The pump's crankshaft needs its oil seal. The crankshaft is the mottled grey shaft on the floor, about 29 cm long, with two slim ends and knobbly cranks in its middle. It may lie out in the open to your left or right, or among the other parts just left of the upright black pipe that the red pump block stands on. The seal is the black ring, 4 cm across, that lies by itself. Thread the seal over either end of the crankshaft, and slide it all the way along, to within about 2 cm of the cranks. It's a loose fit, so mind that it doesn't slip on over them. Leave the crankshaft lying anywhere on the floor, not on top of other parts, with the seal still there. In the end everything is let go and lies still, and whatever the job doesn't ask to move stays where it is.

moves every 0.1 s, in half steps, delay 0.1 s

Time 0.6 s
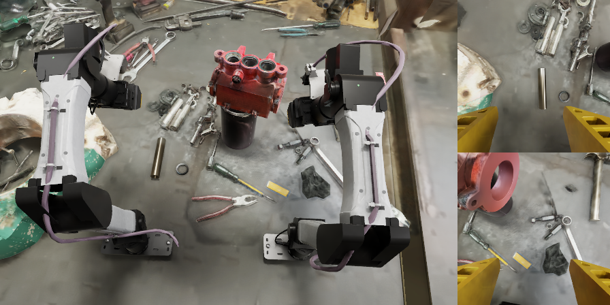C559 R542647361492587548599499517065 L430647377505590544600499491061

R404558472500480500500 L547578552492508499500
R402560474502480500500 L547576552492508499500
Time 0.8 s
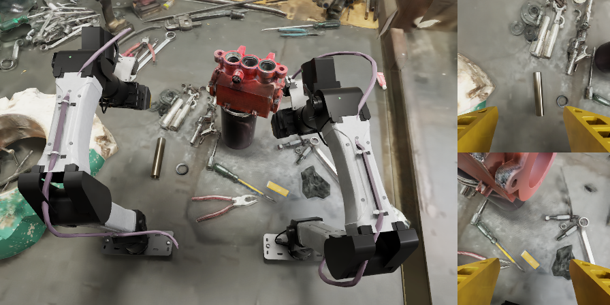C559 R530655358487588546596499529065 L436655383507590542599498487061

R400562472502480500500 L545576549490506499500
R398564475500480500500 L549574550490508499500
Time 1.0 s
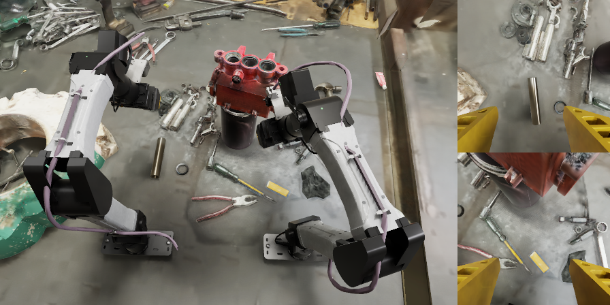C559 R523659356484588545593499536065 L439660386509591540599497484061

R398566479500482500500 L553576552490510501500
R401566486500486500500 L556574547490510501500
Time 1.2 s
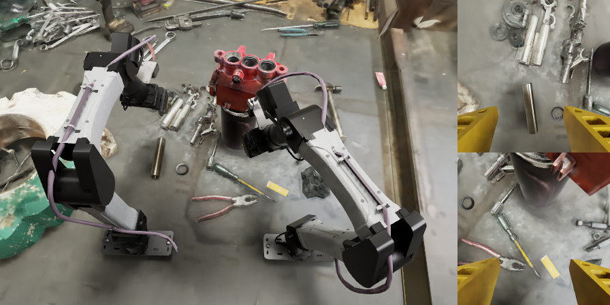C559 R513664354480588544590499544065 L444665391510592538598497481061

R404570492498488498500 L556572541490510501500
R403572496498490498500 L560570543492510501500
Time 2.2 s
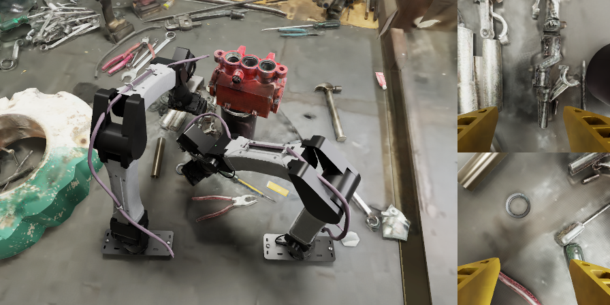C559 R471699353473590533575498566065 L468696406513597522593495464061

R425536542503496506500 L545540522499508496500
R442520538503498506500 L537526520501506496500
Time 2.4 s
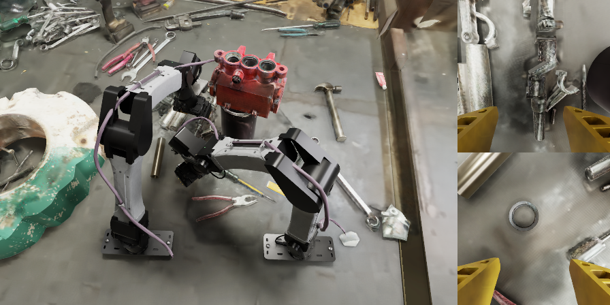C559 R466704356473591533575498566065 L471700407514597520592495462061

R454510532505498507500 L530516516501506496500
R465496525505498507500 L520504516503504496500
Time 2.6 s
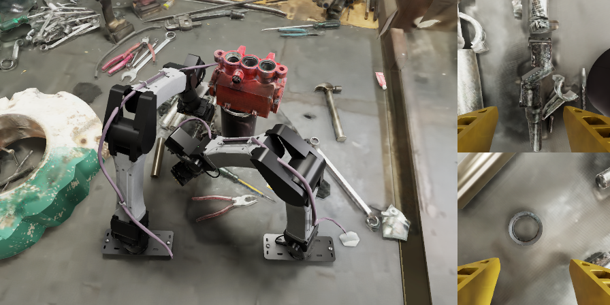C559 R464707357473591533575498566065 L473702407514597519592495460061

R472488518503498508500 L516496516505502495500
R477484513503498506500 L514494514503502496500
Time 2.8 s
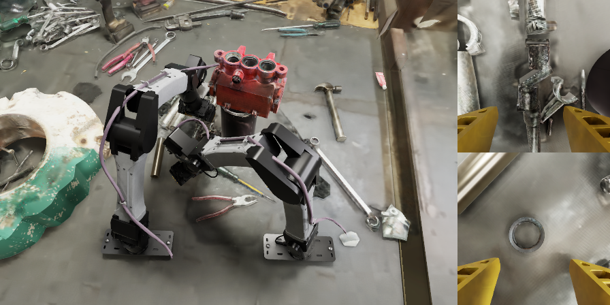C559 R463708358473590533575498567065 L473703407514597519592495460061

R477482513503498506500 L514496512
R477484511503498506500 L514496512
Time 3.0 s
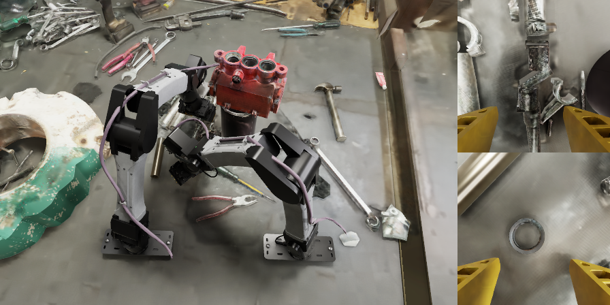C559 R463707358472590533575498567065 L473702408514597520592495460061

R479484511503498506500 L511496511
R487490506 L509498507
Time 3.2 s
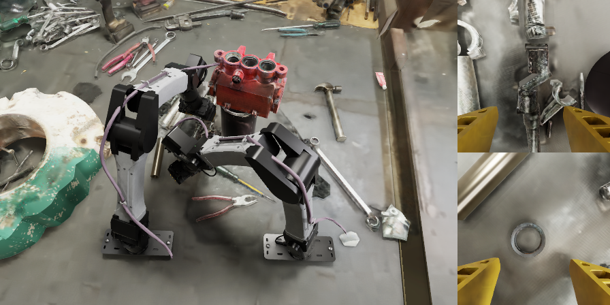C559 R461706359471590534574499567065 L474702408515597520591494460061

R492494503 L507498505
R494498503 L504500503
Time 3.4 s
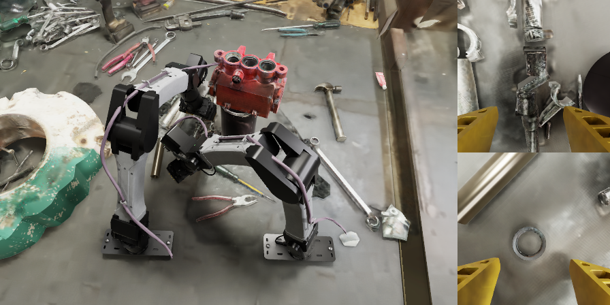C559 R461706359471589534574499567065 L474702408515597520591494460061

R496498502 L502500502
hold
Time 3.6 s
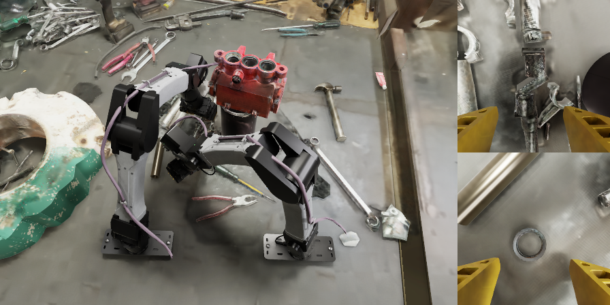C559 R461706359471589534574499567065 L475702409516597520591493460061

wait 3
R494506501 L502508504500498500500
R492512501 L505516507
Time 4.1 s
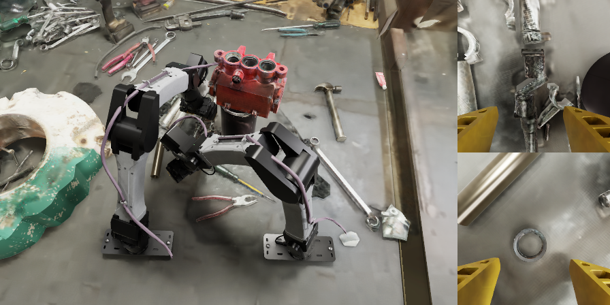C559 R460706360470589534574499567065 L475702409516597520591493460061

R488526502 L510530513498494502500
R488532503 L512536515496492502500
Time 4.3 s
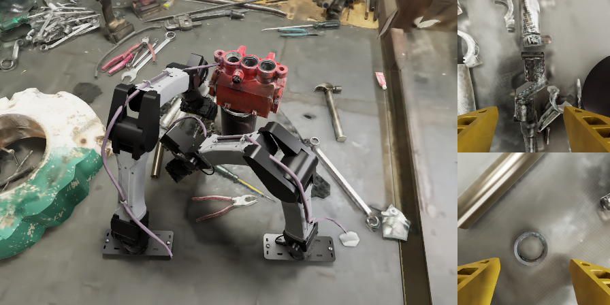C559 R459707360470589534574499567065 L476704410516597520591493460061

R490528501 L509528511498492502500
R494522497 L503524510498492502500
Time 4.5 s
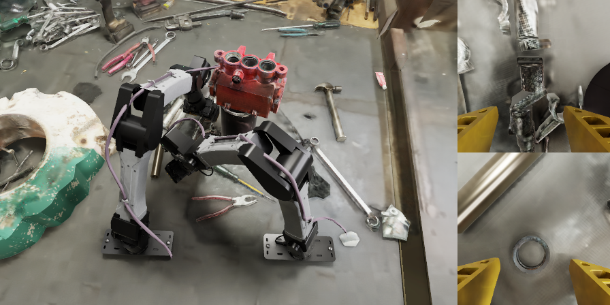C559 R459710361470589534574499567065 L477708411516597519592493461061

R496516497 L499520510500492502500
R497514494 L499522510500494502500
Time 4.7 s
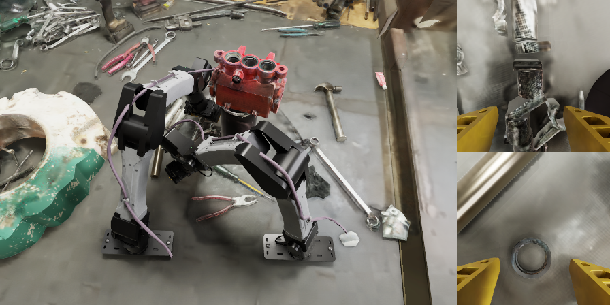C559 R458711361470589534574499567065 L478709411516597519592492462061

R501518492 L499520506
R503518492 L497516504
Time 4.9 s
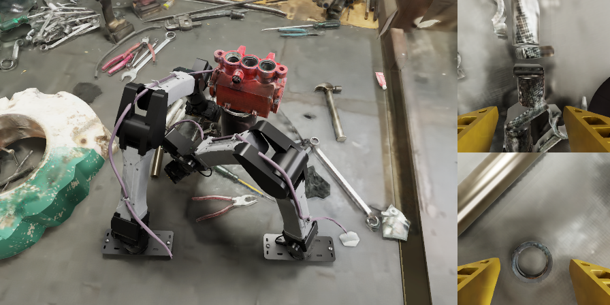C559 R457712362469589535574499567065 L478711412516597519592492462061

R505520489 L499514504
R507520489 L499516504
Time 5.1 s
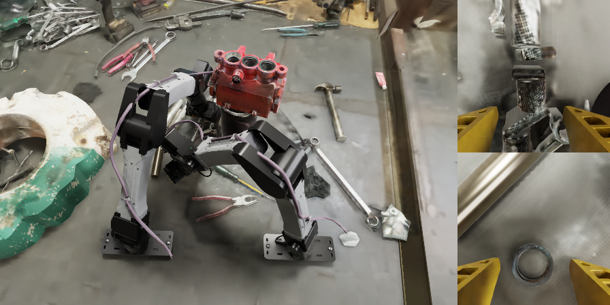C559 R457712362469588535574499567065 L478712412516597519592492462061

R507522489 L499518504
R508520487 L496516502
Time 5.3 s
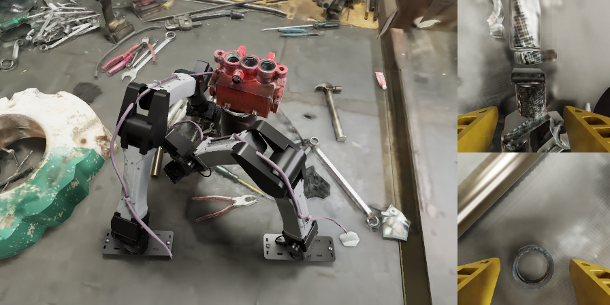C559 R457713362469588535574499567065 L479713413516597520592492462061

R510518487 L494510501
R510516487 L494504501
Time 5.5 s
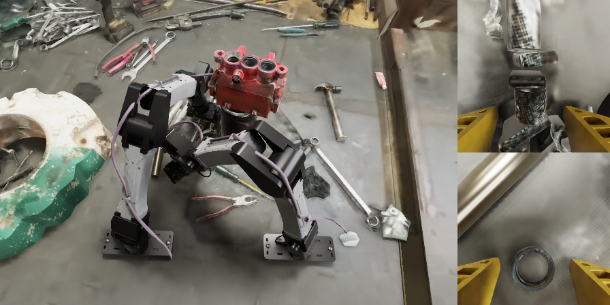C559 R457713362469588535574499567065 L479714413516597519592492462061

R510516487 L494504501
R510516487 L494504501
R510516487 L494504501
R510516487 L494504501
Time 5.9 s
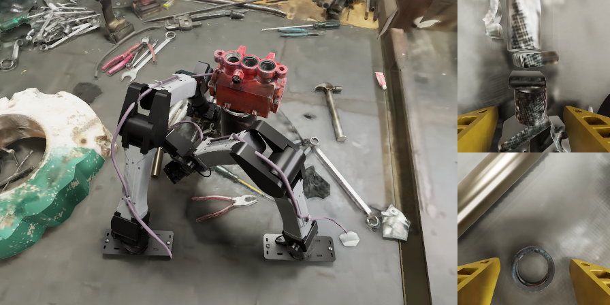C559 R457713362469588535574499567065 L479714413516597519592492463061

R510514487498500496460 L496502501500498502460
R507510491498500498460 L496502501500498502460
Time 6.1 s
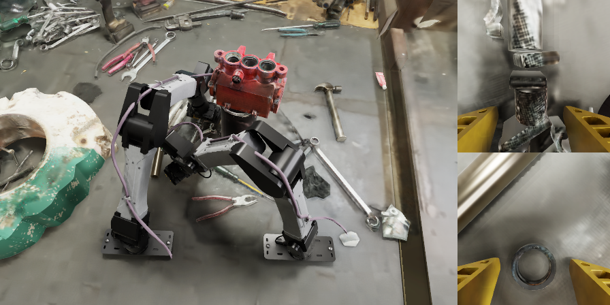C559 R457714361470589534574499567044 L478714413514597520593494463040

R503504496498502500460 L498502498500498502460
R503504496498502500462 L500502498500500500461
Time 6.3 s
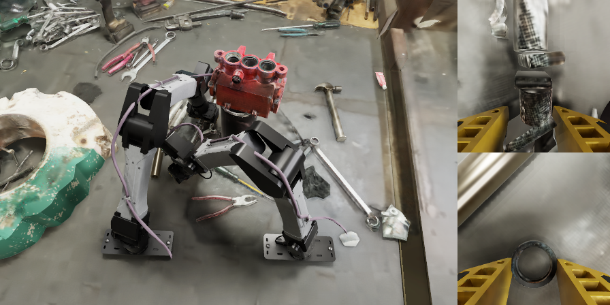C559 R458714361470589534574499567039 L478714413514597520593494463040

R503504496500502500462 L500502498498500500461
R504504498500500500462
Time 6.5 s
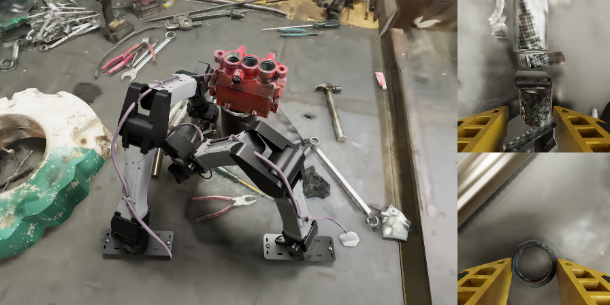C559 R458714361470589534574499567039 L478714413514597520593494463040

R503504496
R503504496
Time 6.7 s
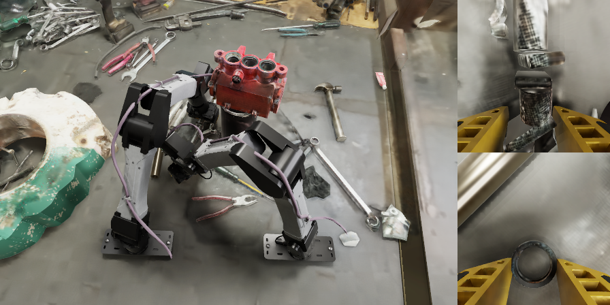C559 R458714361470589535574499567039 L478714413514597520593494463040

R504504498
R504504498
R503504496
R503504496
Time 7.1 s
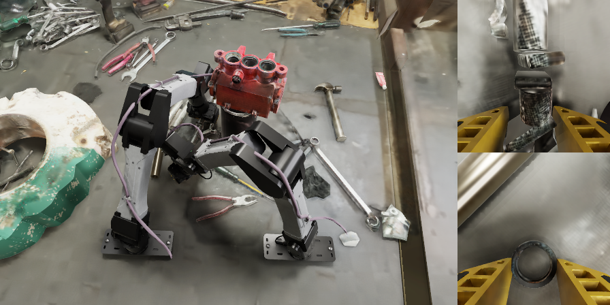C559 R458714361470589535574499567039 L478714413514597520593494463040

R504504498
R504504498
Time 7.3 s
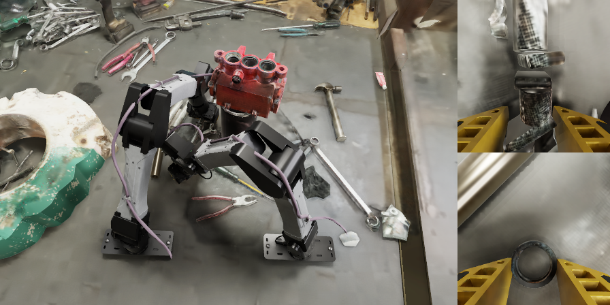C559 R458714361470589535574499567039 L478714413514597520593494463040

R503492496498502500490 L500488498504500498490
R504482498 L498474500508500497490
R509454495495506509490 L496438501517500492490
R515428492492510517490 L494402501525500489490
R532408486490518534490 L494364501525500489490
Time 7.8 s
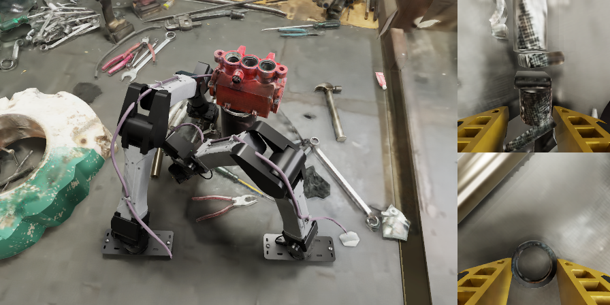C559 R459713359470590532575501566039 L478714413515596522593494463040

R541398487490524548490 L495326505527500489490
R562400482483532559490 L492296513528494486490
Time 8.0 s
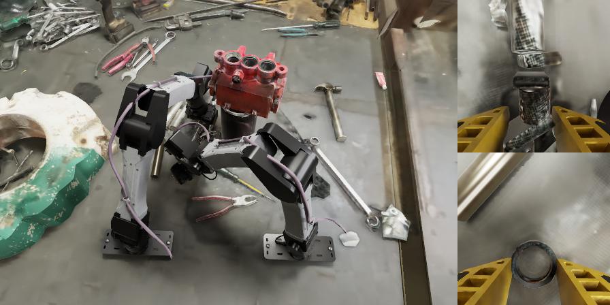C559 R463707357463587532577510562039 L476712408513598517593494464039

R573408475478536565490 L489268524536490485490
R580414466475536570490 L470268514538468483490
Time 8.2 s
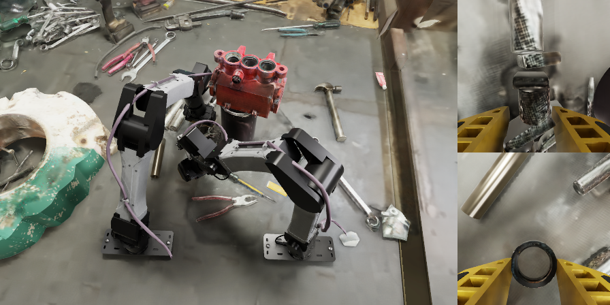C559 R470701355453582533580525554039 L474709404511599511594494466039

R578416464473536572490 L450278502542450483490
R568418467473536572490 L424304471536432485490
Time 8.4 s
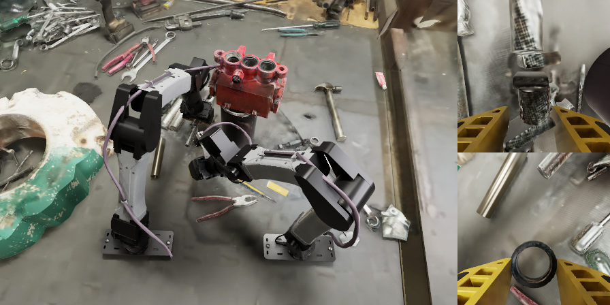C559 R478695352442574534580542543039 L473699404512598515596492474039

R557420471471534574490 L403342438525420489490
R540426481473532572490 L393378417515414492490
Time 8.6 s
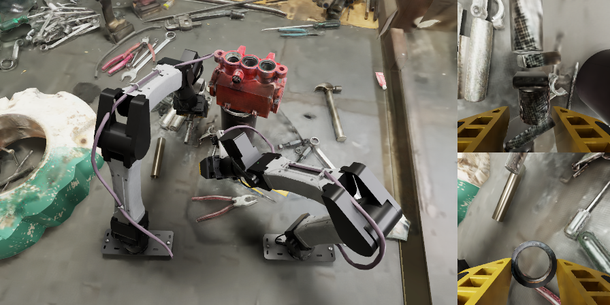C559 R483690351433564538574559533039 L466691398510598518599492492039

R527434489470530568490 L394398415513410494490
R518438496470530568490 L406404423515408494490
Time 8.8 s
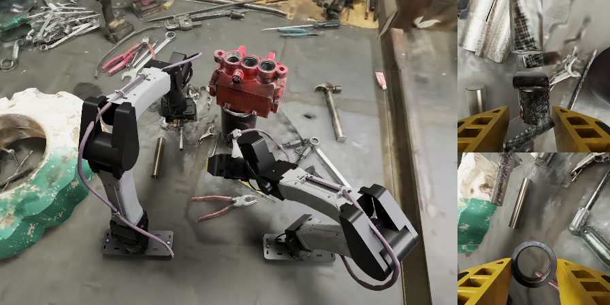C559 R486685350426553541564573523039 L457689388504599513599494515039

R518438500468532569490 L416404428518408496490
R520438501466532569490 L435412434518408496490
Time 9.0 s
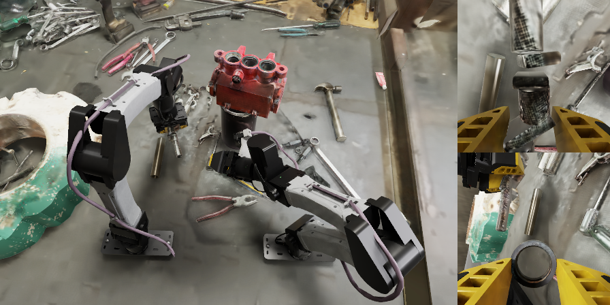C559 R487680351421541545552584515039 L451686380500599510593496537039

R523440503465534571490 L449424434516406498490
R515448506468530563490 L459436435514404498490
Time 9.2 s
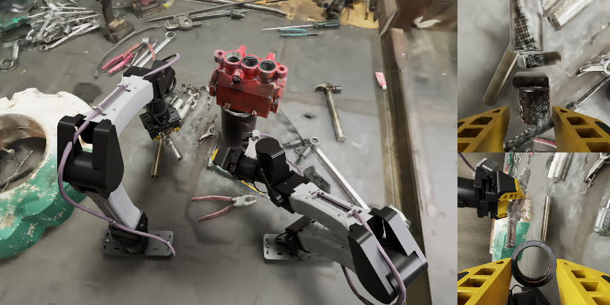C559 R488675351418528550536593506039 L448684374497600507583498556039

R509458507469528554490 L463444432512402500490
R495470511477522537490 L465448434510404501490
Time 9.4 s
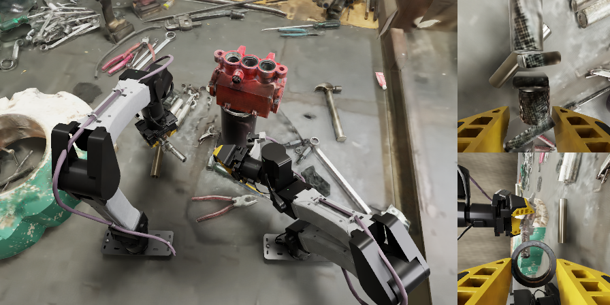C559 R488671351417518553519598496039 L445683366495600501563503578039

R483476512483518524490 L470450437510404503490
R473486513489514511490 L490452453514414502490
